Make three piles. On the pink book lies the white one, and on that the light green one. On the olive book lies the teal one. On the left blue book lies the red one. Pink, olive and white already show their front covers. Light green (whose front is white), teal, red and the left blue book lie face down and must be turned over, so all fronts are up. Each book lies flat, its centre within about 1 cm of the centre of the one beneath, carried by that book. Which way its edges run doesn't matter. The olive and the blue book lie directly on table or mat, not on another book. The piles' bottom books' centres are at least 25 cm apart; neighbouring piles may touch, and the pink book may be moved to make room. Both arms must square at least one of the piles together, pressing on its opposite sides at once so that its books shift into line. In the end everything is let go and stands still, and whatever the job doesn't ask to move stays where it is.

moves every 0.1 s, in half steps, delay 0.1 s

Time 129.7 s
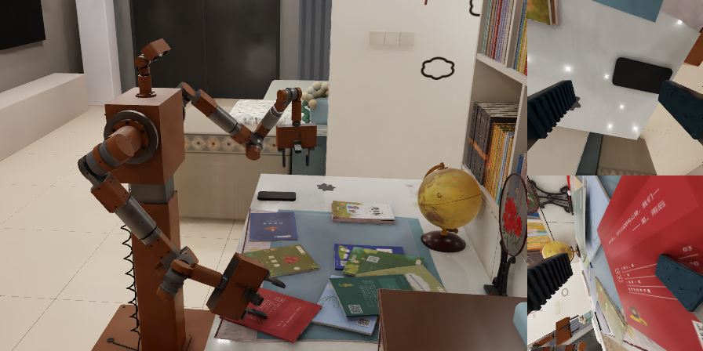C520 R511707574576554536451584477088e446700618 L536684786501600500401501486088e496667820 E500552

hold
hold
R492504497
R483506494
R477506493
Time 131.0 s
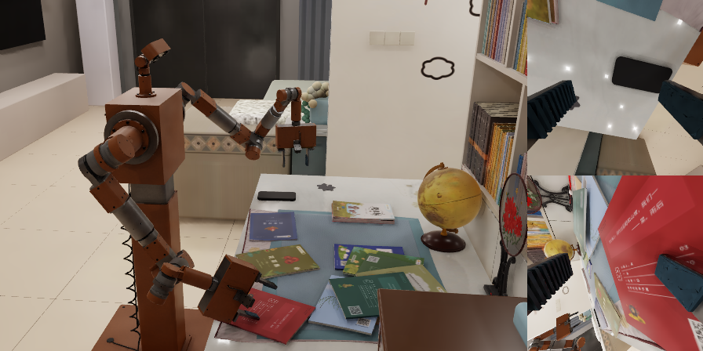C520 R505707573577553536452585477087e443702616 L536684787501600500401501485088e495667821 E500552

R498488498
R500476498500502502500
R502476498
R502474500
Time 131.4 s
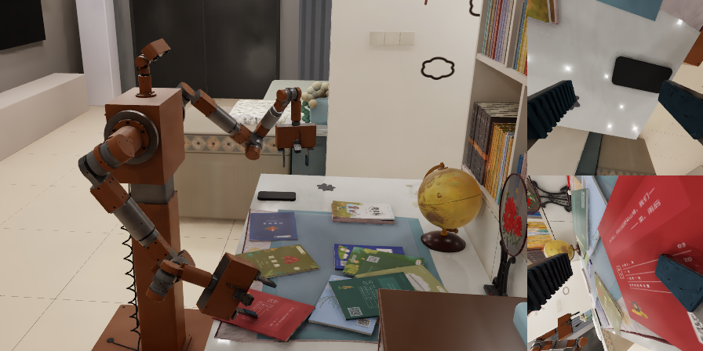C520 R505705573576554536451584478088e444701615 L536684787501600500401501485088e495667821 E500552

R500472500
R500476498498502502500
R500488498
R502496500
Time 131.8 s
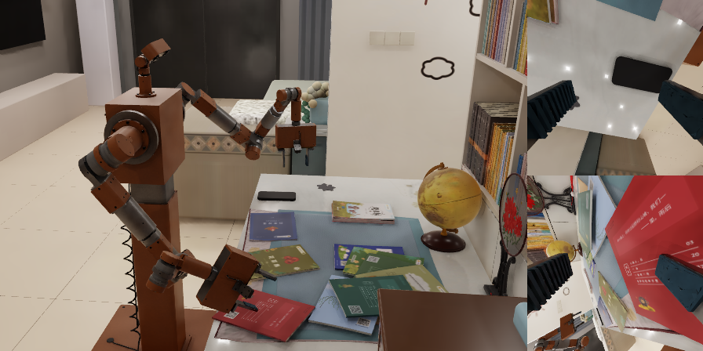C520 R505700573576555536450584478088e446700613 L536684787501600500401501485088e495667821 E500552

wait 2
R500506500
R502510502
R502510502500498498500
R502512502
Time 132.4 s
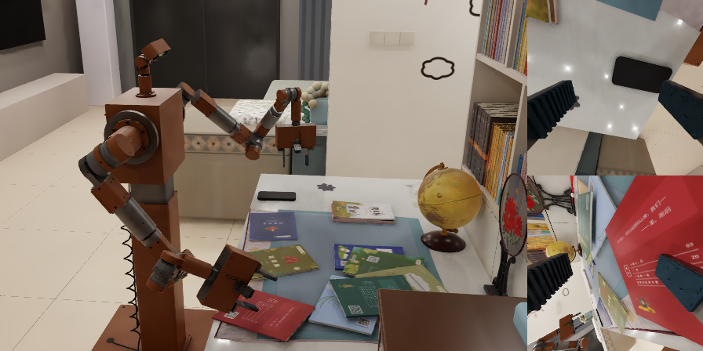C520 R505701573576555535450584477088e446700613 L536684787501600500401501485088e495667821 E500552

R502512502
R502508502
R502508502
R502508502
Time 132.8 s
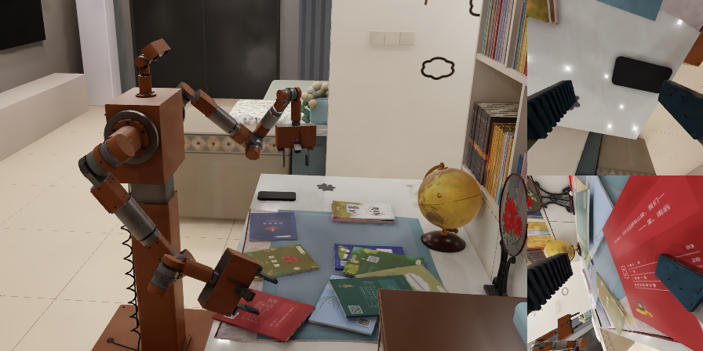C520 R506703573576555536450584477088e445701614 L536684787501600500401501485088e495667821 E500552

R500506502
R500506500
R502506500
R502506500
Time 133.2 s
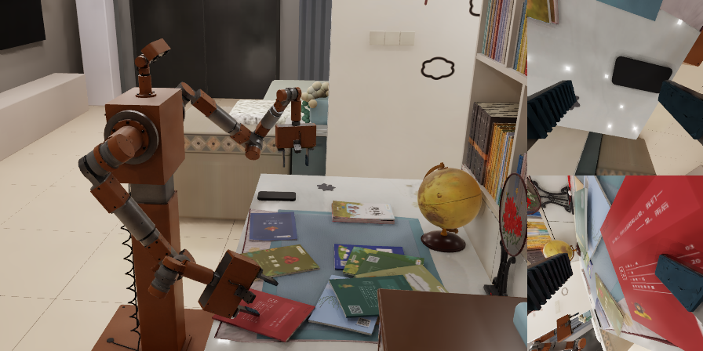C520 R506705573576555536450584477088e444701615 L536684787501600500401501485088e495667821 E500552

R500506502
R500506500
R500508500
R500508500
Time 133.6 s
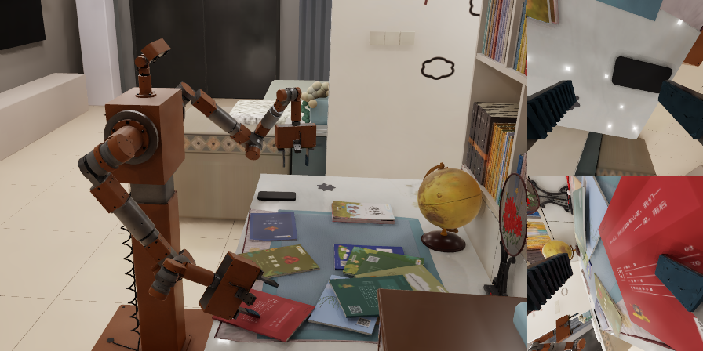C520 R506706573576555536450584477088e444701616 L536684787501600500401501485088e495667821 E500552

R500506500
R500504500
hold
hold
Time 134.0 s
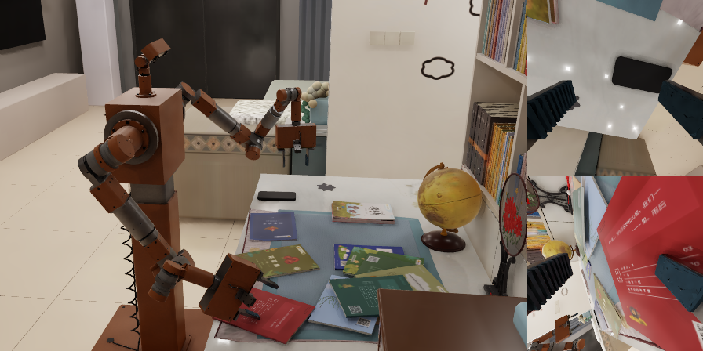C520 R506707573576554536451584477088e443701616 L536684787501600500401501485088e495667821 E500552

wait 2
R492502501
R484502502
R478502503
R472502503
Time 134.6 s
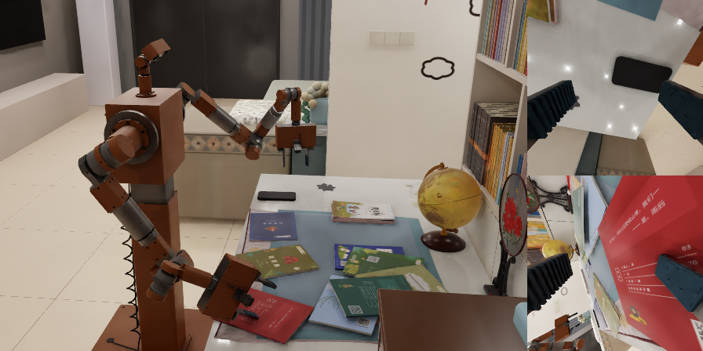C520 R504708573576554535451584477088e442702616 L536684787501600500401501485088e495667821 E500552

R472502503
R472502503
R482500500
R482500500
